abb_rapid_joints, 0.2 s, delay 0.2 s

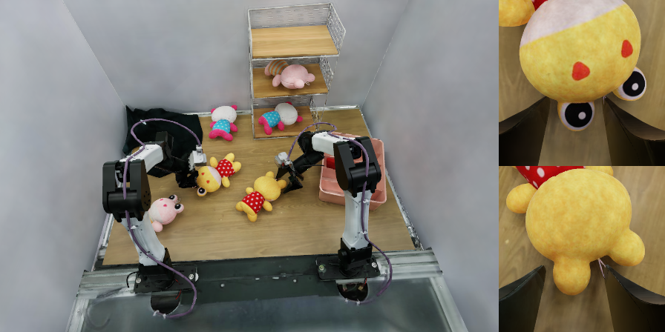R joints 11 120 80 -62 -56 -105, 318 -121 46, -27 79 -55, 94 33 1, 63. L joints -1 110 73 -45 40 79, 367 221 46, 10 -65 -76, -99 -14 0, 55. Camera -192 12 935, 56 -1 -83, -6 -100 -3
T_ROB_R: MoveAbsJ [11.1,120.3,79.8,-61.6,-55.7,-105.4], vmax, fine, tool0;
T_ROB_R: g_MoveTo 63.0;
T_ROB_L: MoveAbsJ [-0.7,110.4,73.2,-45.2,40.1,79.2], vmax, fine, tool0;
T_ROB_L: g_MoveTo 55.1;

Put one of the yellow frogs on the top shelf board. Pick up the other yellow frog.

T_ROB_R: MoveAbsJ [11.7,120.3,79.3,-60.7,-56.3,-104.3], vmax, fine, tool0;
T_ROB_R: g_MoveTo 57.7;
T_ROB_L: MoveAbsJ [-1.0,110.5,72.4,-43.9,39.5,77.9], vmax, fine, tool0;
T_ROB_L: g_MoveTo 51.1;
